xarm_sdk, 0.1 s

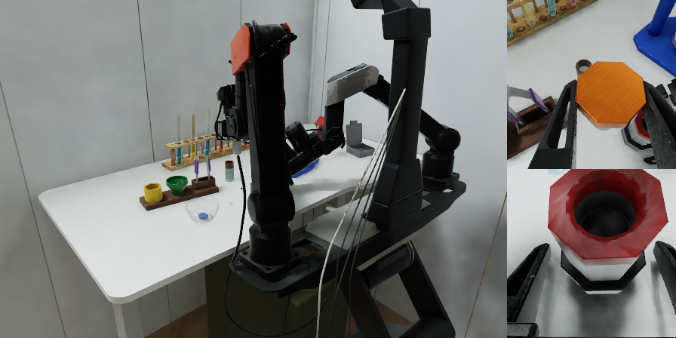R 287 118 21, 33 78 -53, 92 -39 0, 77. L 317 181 188, 78 -52 -35, -56 -83 0, 42. Camera -496 756 501, 73 -57 -39, -61 -79 0
right.set_servo_cartesian([286.7, 118.2, 21.3, 179.9, -57.8, 67.0])
right.set_gripper_position(685)
left.set_servo_cartesian([316.5, 181.2, 188.5, -179.6, -69.5, -34.4])
left.set_gripper_position(378)

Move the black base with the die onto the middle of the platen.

right.set_servo_cartesian([286.7, 119.1, 21.1, 179.6, -58.0, 67.6])
right.set_gripper_position(663)
left.set_servo_cartesian([316.6, 181.2, 188.6, -179.7, -69.6, -34.3])
left.set_gripper_position(267)
